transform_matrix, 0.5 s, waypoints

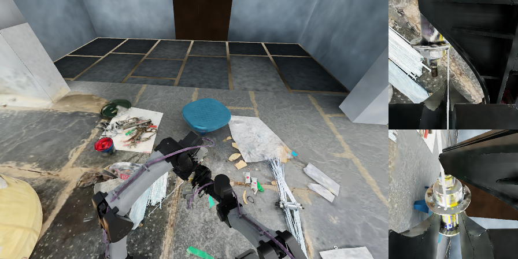R 356 -45 220, 65 75 -11, 9 7 99, 23. L 290 -2 237, 26 -19 -95, -64 -76 -2, 1. Camera -44 -53 876, 70 2 -71, 3 -100 0
right matrix: -0.754 0.086 0.652 0.356 0.657 0.072 0.750 -0.045 0.018 0.994 -0.111 0.220; gripper: 0.023
left matrix: 0.721 -0.644 0.256 0.290 -0.614 -0.765 -0.193 -0.002 0.320 -0.018 -0.947 0.237; gripper: 0.001

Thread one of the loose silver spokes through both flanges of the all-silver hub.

right matrix: -0.755 0.086 0.650 0.356 0.655 0.072 0.752 -0.045 0.018 0.994 -0.111 0.220; gripper: 0.000
left matrix: 0.712 -0.657 0.246 0.293 -0.628 -0.753 -0.196 -0.006 0.314 -0.015 -0.949 0.236; gripper: 0.000
